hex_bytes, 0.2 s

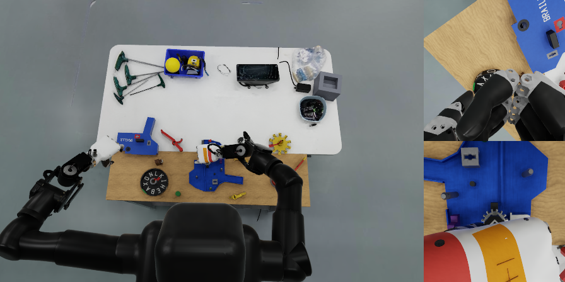R -15 1255 292, 0 98 -17, -100 0 -1, 28, tips -40 127 184, -43 176 202, -46 125 145, -65 132 133, -87 137 128. L -386 1119 278, 18 98 -11, 53 0 85, 47, tips 35 98 196, 38 178 208, 41 119 149, 61 124 139, 84 127 136. Camera 1306, 0 96 29, 100 0 0

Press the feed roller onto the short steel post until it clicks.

7F18078458077FB7F8FFF800800800800800800800800800800800800800800800800800800800800800787800800800800800800800800800800800800800800800
